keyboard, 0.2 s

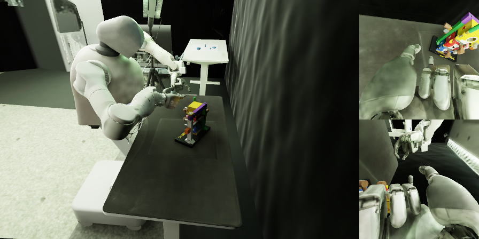R -27 548 1172, 9 13 99, -70 -70 16, 29, tips -52 -76 196, -50 -112 195, -28 -79 96, -7 -84 89, 10 -90 78. L 52 639 1363, 76 39 -52, -64 32 -70, 38, tips -46 70 196, -44 117 196, -25 77 97, -6 79 93, 13 85 83. Camera 816, 0 53 85, 100 0 0

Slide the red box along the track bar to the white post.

R> d1 L> z3
